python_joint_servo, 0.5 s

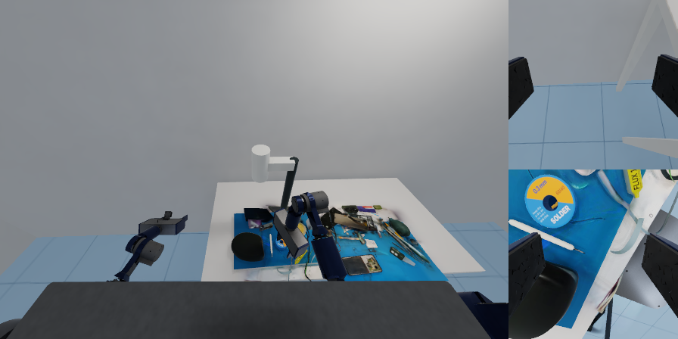R joints -83 108 75 -98 -17 109 77, 400 -135 135, 0 0 -100, -91 -42 0, 71. L joints -76 -89 104 -104 18 46 -20, 560 389 96, 72 1 -69, 0 -100 -2, 86. Torso joints 692. Base. Camera 114 -2 844, 73 -1 -68, 0 -100 0
right.servo_j([-1.443, 1.894, 1.310, -1.708, -0.297, 1.909, 1.347])
right.gripper.move(0.071)
left.servo_j([-1.330, -1.547, 1.820, -1.808, 0.306, 0.796, -0.355])
left.gripper.move(0.086)
torso.move(0.692)
base.move(0.000, 0.000, 0.000)

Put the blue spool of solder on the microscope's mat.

finish()
